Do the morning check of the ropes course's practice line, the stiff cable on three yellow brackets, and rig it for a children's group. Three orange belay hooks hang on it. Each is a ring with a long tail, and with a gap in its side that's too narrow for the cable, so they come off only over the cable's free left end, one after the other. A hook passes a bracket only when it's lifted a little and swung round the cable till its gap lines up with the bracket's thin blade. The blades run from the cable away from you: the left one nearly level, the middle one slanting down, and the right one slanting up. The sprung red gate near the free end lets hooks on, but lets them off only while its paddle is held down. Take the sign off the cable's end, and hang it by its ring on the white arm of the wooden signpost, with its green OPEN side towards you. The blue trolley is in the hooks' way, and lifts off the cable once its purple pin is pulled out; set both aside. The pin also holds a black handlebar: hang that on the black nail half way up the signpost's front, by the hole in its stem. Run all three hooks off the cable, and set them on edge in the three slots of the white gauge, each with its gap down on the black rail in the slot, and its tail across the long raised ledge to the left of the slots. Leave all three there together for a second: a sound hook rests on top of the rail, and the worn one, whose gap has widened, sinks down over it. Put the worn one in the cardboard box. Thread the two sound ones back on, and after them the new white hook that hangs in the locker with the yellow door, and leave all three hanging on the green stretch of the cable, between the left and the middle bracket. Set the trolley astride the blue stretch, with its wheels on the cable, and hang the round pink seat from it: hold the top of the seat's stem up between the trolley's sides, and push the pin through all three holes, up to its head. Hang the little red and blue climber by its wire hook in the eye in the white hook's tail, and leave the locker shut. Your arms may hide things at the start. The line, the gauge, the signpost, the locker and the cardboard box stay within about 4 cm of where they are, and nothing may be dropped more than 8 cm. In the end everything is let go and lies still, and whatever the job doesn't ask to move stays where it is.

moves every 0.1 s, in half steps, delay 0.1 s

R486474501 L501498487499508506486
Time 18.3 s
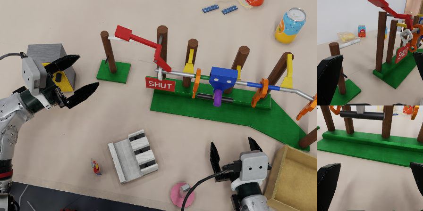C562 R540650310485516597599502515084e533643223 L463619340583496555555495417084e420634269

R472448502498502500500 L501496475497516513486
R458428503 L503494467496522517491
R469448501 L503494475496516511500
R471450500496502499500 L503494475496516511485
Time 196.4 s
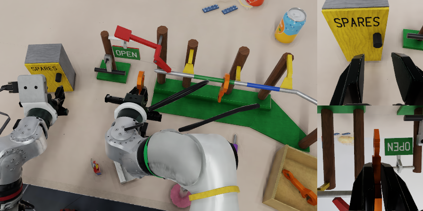C562 R489632337517544588402501519009e510584280 L437640341498544590600499503032e425639266

R516488525516502497492
R516488525516502497492
R516488525516502497492
R518486525518502496492
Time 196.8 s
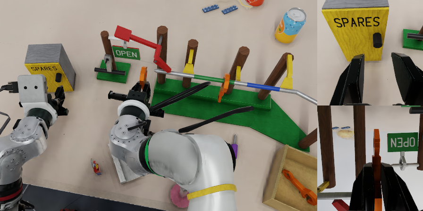C562 R490632340517538591402500519009e510586280 L437640341498544590600499503032e425639266

R514486519514502497492
R511486514510502498492
R508488510506502499492e511504502
R508490508e511504502
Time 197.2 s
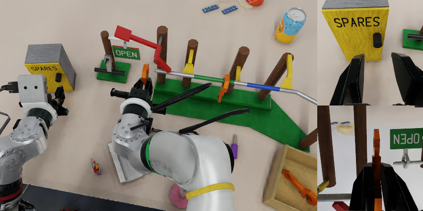C562 R491631341518534592402500519009e510587281 L437640341498544590600499503032e425639266

R508488508
R506488507505500497492
R508490507
R505492505
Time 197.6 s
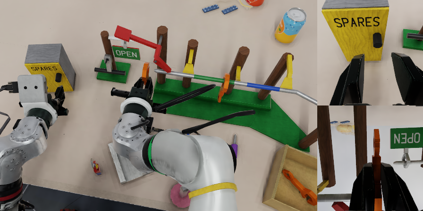C562 R491630342518533593402501519009e511588281 L437640341498544590600499503032e425639266

R503494503
hold
hold
hold
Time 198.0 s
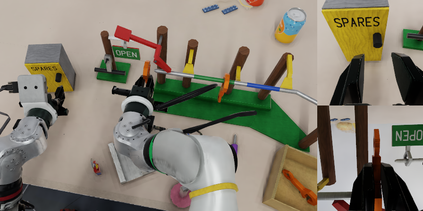C562 R492630342518532593402501519009e512587281 L437640341498544590600499503032e425639266

hold
R512500497
R523500495
R531502491
R531504491
R532504489510498498492
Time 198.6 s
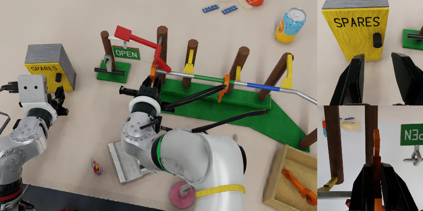C562 R498630341519532593402501520009e515588281 L437640341498544590600499503032e425639266

R539504489520500498492
R543506489524500497492e528536504
R545504490524502497492e533538503
R537502490516500497492
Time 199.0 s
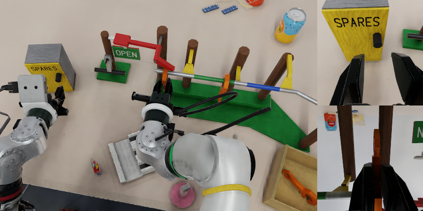C562 R504630340519520596402500519009e518590281 L437640341498544590600499503032e425639266

R528504490506500499492
R528506490
R526508490
R526508490e539512491
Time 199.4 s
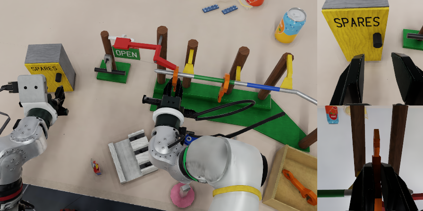C562 R509629339520516597402500520009e524592280 L437640341498544590600499503032e425639266

R516510490e541516491
R512508491
R501506494
R505506493
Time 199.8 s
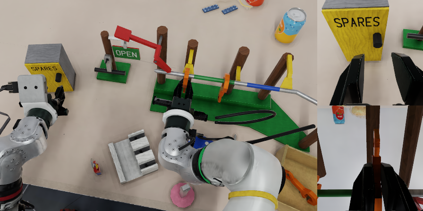C562 R513629338520516597402501520009e529593279 L437640341498544590600499503032e425639266

R509508494
R505508493e525514491
R503508493e521514493
R495506495
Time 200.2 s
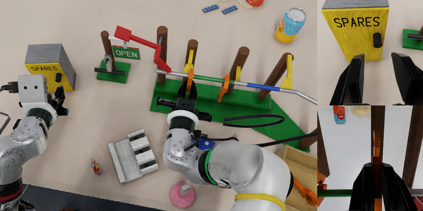C562 R516630338521516596402501521009e532593278 L437640341498544590600499503032e425639266

R487508497
R489508496
R489508496
R491508496
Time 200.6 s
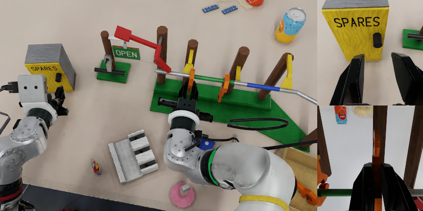C562 R516629338521516596402500521009e533594278 L437640341498544590600499503032e425639266

R491506498
R491506498
R493506497
R493506497
R493506497
R493506497
R493506497
R493506497
R493506497
R493504497
R493506497
R506502499500498500492 L502510526
R516500500 L501520551
R530500497496498499492 L498522556
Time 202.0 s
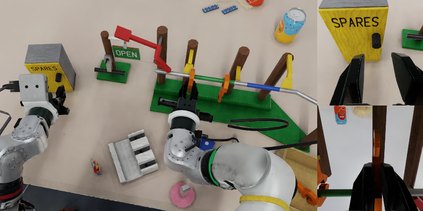C562 R515629338519516597402500519009e534594277 L438641345499544590600499502032e425639267

R546500494490502500492 L495520544
R557502488478504501492e552476464 L497510525
R556502486470504504492e552466458 L499500513
R542506487473504506492 L499494504
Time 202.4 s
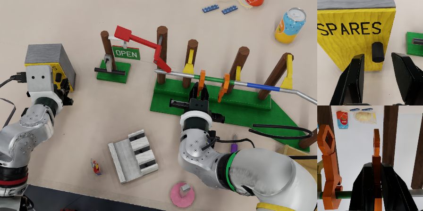C562 R525630336518529594402501519009e541590272 L437645350498545589600499503032e425637270

R526510490479502505492 L499492504
R520508496488502503492 L499492504
R518506496492504500492 L499492504
R514504499496504501492 L498496502
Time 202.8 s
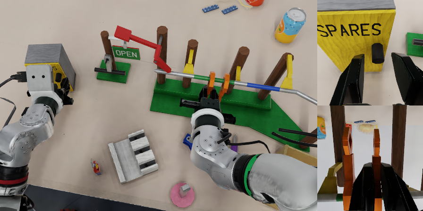C562 R526631335516535593401500516009e544588269 L437644350498544590600499503032e425637270

R512504499496506501492
R512504499498506500514
R512504497498506498512
R508492470497506503509
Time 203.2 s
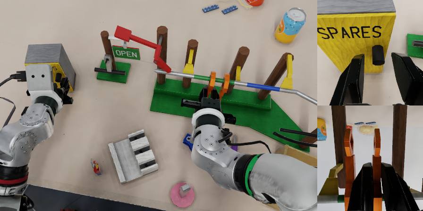C562 R527632335517537592402501518019e545587268 L437644350498544590600499503032e425637270

R500478443498506509500
R494478444500504508500
R493490457496508517500e523498474
R505496468491514526500e523502473
